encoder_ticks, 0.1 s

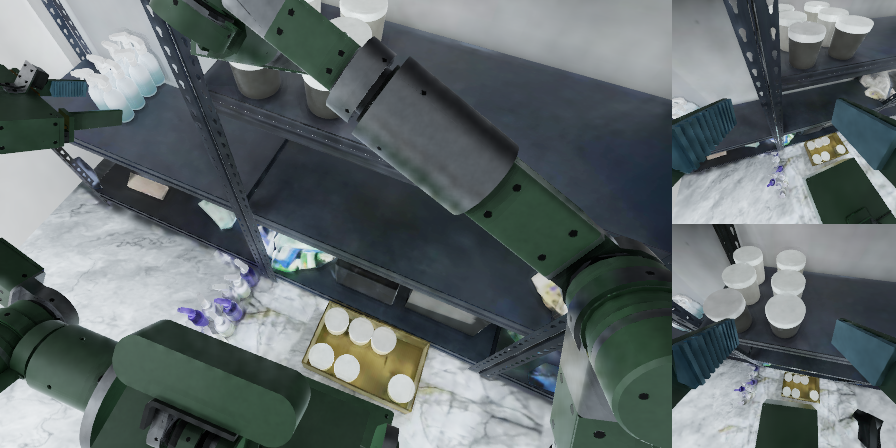R joints 57 108 3 -48 99 91 62, 441 85 1232, 74 8 -67, 11 -99 0, 86. L joints -59 24 -19 -127 -114 93 -54, 329 386 1154, 78 -28 -56, -34 -94 0, 86. Camera 37 -109 1578, 46 17 -87, 34 -94 0
2700,3271,2079,1497,3170,3088,2758,86,1374,2319,1829,598,755,3105,1432,86

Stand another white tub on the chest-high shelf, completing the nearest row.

done
